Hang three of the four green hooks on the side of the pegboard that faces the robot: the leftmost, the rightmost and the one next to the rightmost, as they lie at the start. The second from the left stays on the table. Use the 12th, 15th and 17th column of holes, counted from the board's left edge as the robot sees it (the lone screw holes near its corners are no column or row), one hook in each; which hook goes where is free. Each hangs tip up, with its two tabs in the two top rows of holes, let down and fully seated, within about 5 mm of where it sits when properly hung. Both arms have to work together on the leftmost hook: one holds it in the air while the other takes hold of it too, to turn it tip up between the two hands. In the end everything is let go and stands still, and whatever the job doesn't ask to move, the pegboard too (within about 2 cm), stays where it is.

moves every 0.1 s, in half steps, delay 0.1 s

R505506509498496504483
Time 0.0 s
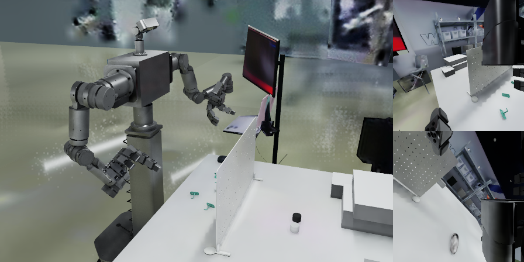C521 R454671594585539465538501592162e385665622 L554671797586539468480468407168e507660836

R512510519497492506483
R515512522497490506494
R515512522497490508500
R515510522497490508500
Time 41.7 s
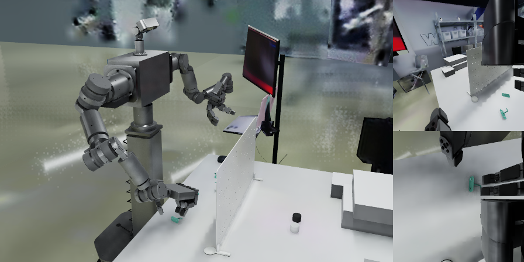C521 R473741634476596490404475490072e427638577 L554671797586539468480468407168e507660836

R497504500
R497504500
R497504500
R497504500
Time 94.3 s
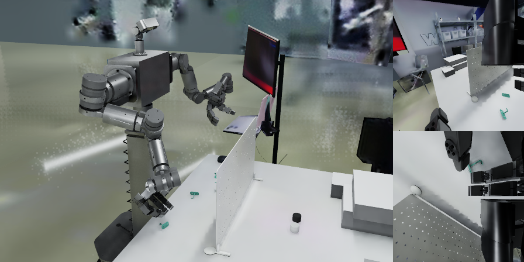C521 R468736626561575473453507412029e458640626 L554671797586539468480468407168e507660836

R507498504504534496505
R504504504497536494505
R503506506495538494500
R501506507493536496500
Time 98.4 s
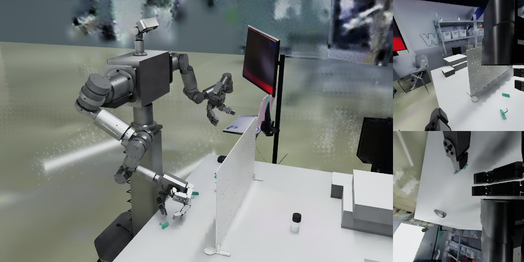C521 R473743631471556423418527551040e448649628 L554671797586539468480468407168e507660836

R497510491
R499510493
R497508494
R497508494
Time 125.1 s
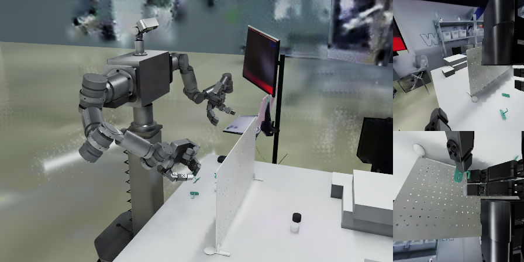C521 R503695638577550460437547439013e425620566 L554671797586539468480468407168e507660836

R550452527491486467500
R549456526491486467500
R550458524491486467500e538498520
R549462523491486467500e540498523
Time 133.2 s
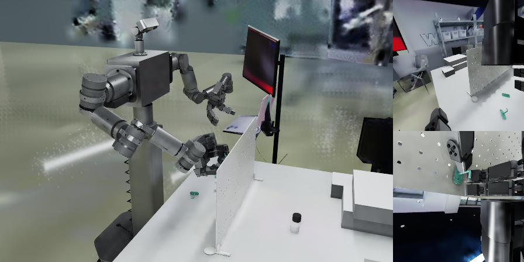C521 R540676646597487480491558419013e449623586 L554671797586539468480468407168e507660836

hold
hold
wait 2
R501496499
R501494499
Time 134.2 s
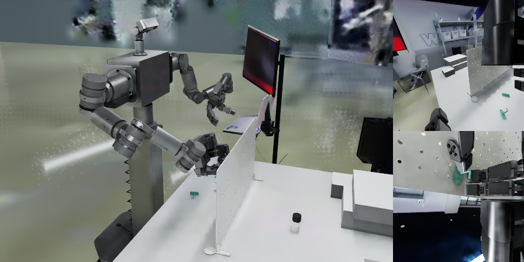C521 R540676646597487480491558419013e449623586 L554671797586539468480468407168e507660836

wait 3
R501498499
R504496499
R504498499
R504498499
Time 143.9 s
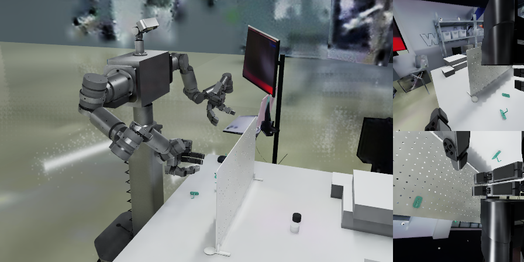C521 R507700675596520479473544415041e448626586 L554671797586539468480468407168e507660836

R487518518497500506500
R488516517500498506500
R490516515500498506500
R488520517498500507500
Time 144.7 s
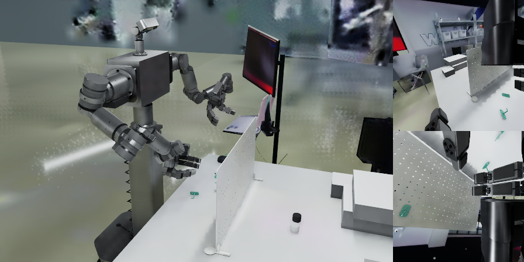C521 R502709682594528479469540414042e450630593 L554671797586539468480468407168e507660836

R490518518498500507500
R488518517
R490518515498500504500
R490520515498500507500
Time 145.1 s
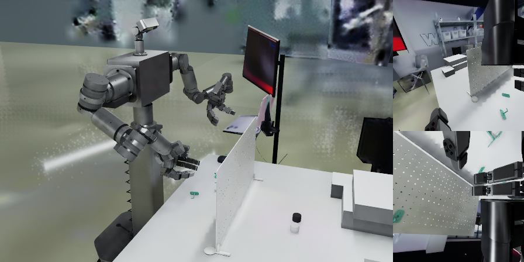C521 R501712685593531478467538413042e451632596 L554671797586539468480468407168e507660836

R491520517498500507500
R491522517497500506500
R490520518498498504500
R490520518500498506500
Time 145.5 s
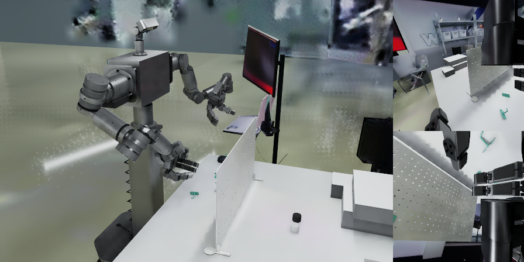C521 R499717689591535478466534413042e453633601 L554671797586539468480468407168e507660836

R490520518498500507500
R492518515498500507500
R492520515498500507500
R492522515497500506500
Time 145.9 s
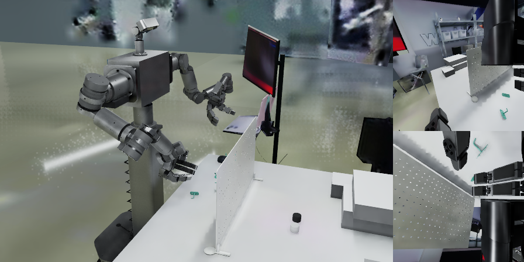C521 R497722692589540477464532412042e454635606 L554671797586539468480468407168e507660836

R491522517498500507500
R492522515498500507500
R492522515498500507500
R491522517498500507500
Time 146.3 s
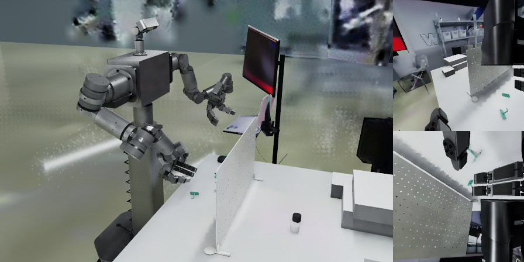C521 R496726695587543477462529412042e455636611 L554671797586539468480468407168e507660836

R492522515497498506500
R494520514498498504500
R497520511500500503500
R495520510
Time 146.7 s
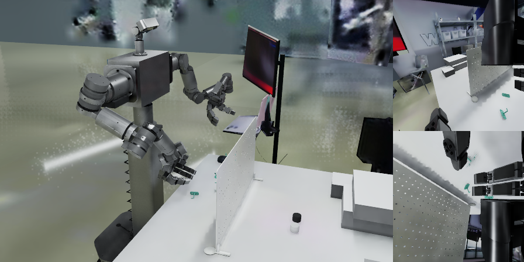C521 R495731698585547476461526412042e455637616 L554671797586539468480468407168e507660836

R496518507500500503500
R496516507
R497514506499500501500
R497512506
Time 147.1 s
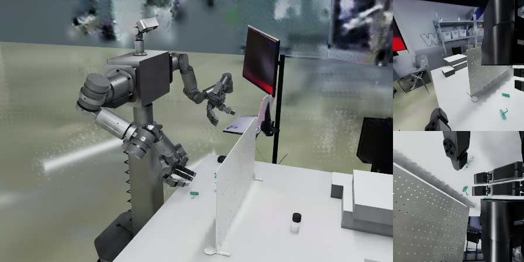C521 R495734700584548476460526412042e454639619 L554671797586539468480468407168e507660836

R497510506499500501500
R498510504
R498510504500498503500
R497510503
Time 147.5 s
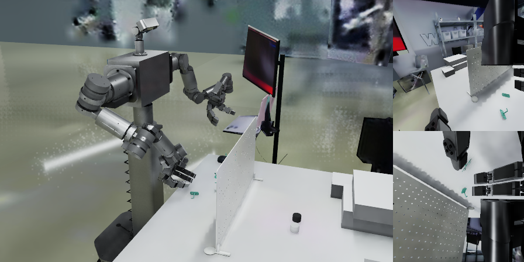C521 R495737701584549476460525412042e454640622 L554671797586539468480468407168e507660836

R497508503
R497506503
R499506501
R499506501
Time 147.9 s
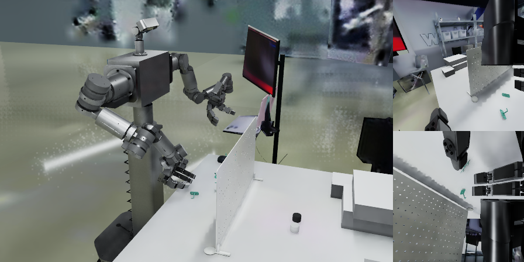C521 R495738701584549476460525412042e453641624 L554671797586539468480468407168e507660836

R497506503
R497506503
R499506501499500501500
R499504501
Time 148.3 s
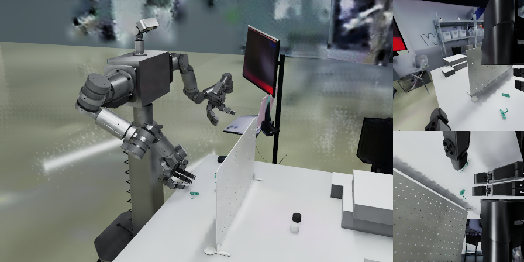C521 R494739702583550476460524412042e453641625 L554671797586539468480468407168e507660836

R497504503
R499506501
R499506501
R499504501
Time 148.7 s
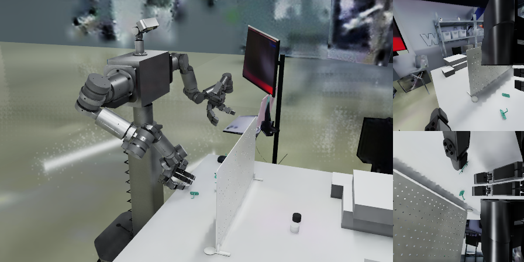C521 R495740702583550476460524411042e453642627 L554671797586539468480468407168e507660836

R497504503500500503500
R497504503
R499504501
hold
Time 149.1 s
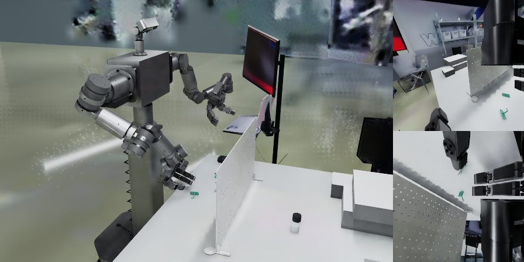C521 R494741703583551476460523411042e452642628 L554671797586539468480468407168e507660836

hold
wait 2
R503504497
R509510495
R509510495
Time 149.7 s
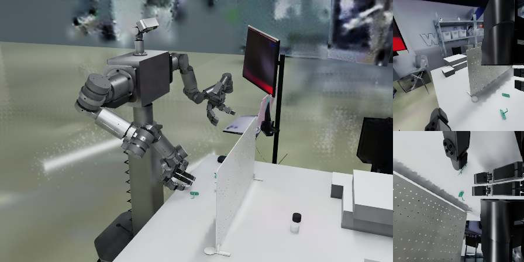C521 R495742702583551476460523411042e452642628 L554671797586539468480468407168e507660836

R506508497
R506510497
R506510497
R503508497
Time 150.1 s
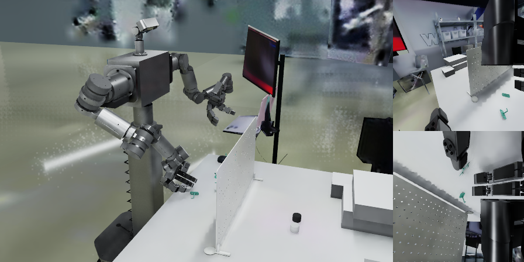C521 R497744701583551476460523411042e451644631 L554671797586539468480468407168e507660836

R503506497
R503508497
R503508497
R501506499
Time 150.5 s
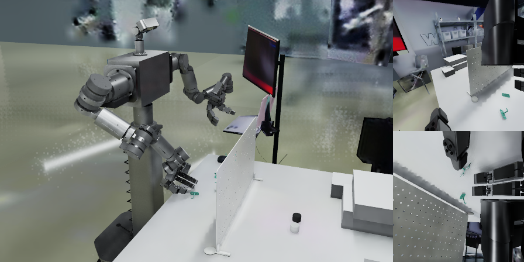C521 R497745701583551476460523411042e449645633 L554671797586539468480468407168e507660836

R503504500
R503504500
R501504499
R500504500
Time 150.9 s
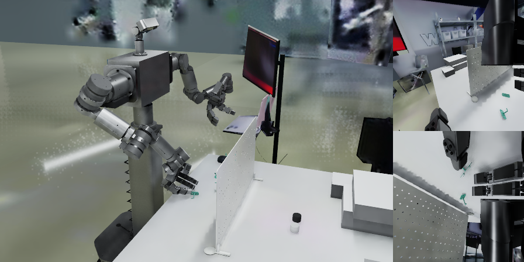C521 R498746700583551476460523411042e448646634 L554671797586539468480468407168e507660836

R500506500
R500506500
R500504500e501500513
R500504500
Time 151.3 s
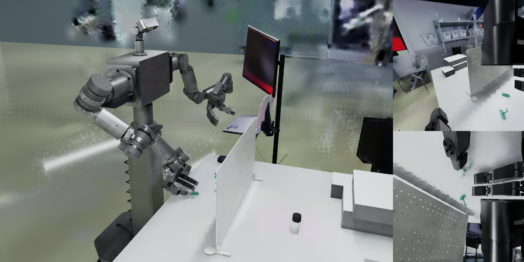C521 R497747701582551476459523412042e447647636 L554671797586539468480468407168e507660836

R501506499
R500506500
R499504501
R500504500
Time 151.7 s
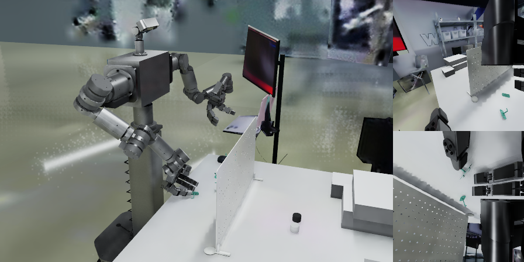C521 R498748700583551476460523411042e446648638 L554671797586539468480468407168e507660836

hold
hold
hold
hold
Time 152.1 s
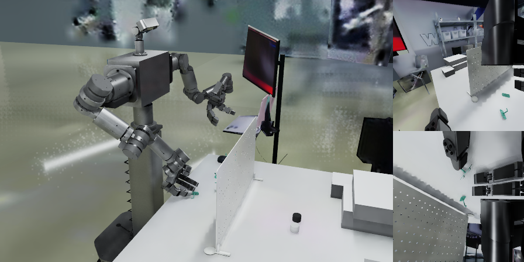C521 R498748700583551476460523411042e445648639 L554671797586539468480468407168e507660836

R500502500500500500489
R500504500500500500489
R499506501
R499506501
R499504501
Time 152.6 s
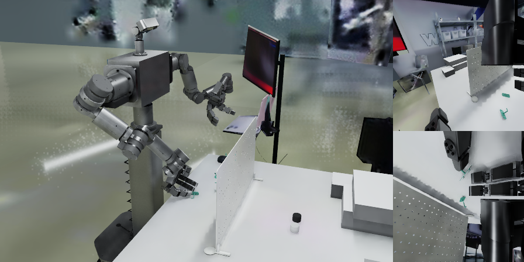C521 R498749700583551476460523411032e443649641 L554671797586539468480468407168e507660836

R500504500500500500491
R500504500500500500491
R500504500
R500506500
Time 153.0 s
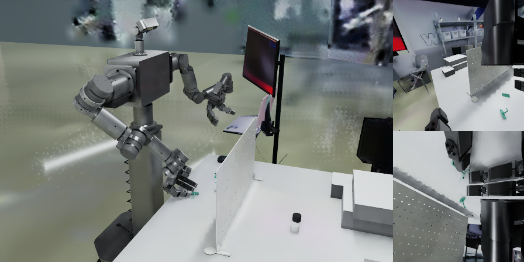C521 R498750700583550476460523411024e440651644 L554671797586539468480468407168e507660836

R500504500
R499504501500500500489
R500504500500500500489
R500506500
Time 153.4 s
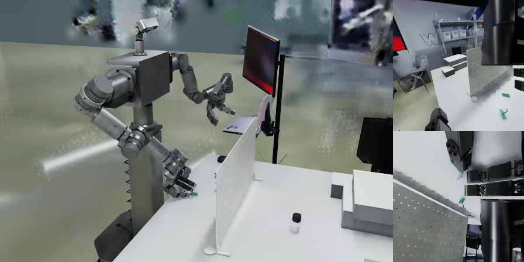C521 R497751701583551476460524412013e439652646 L554671797586539468480468407168e507660836

R500504500
hold
hold
hold
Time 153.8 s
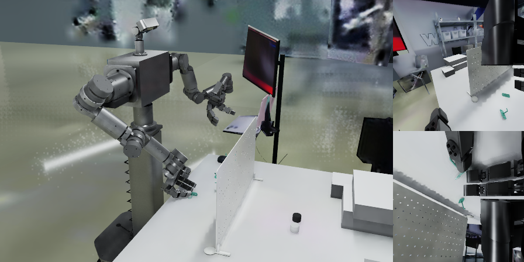C521 R498751701583550476460524412013e438653646 L554671797586539468480468407168e507660836

hold
hold
hold
hold
